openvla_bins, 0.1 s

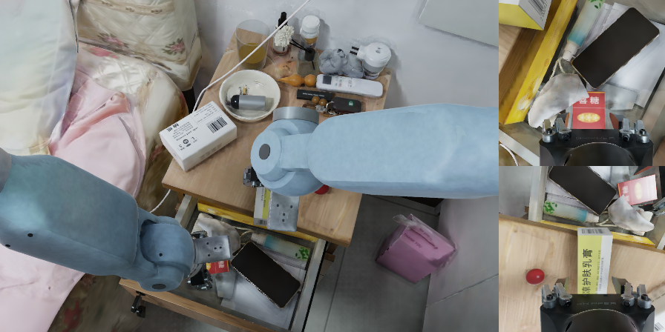R 45 33 820, -3 14 99, -99 -10 -2, 69. L -83 197 897, 14 24 96, 13 96 -26, 66. Camera 791, 2 -46 -89

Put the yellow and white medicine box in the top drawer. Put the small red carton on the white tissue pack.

128 129 133 128 128 128 168 128 130 134 128 128 128 162
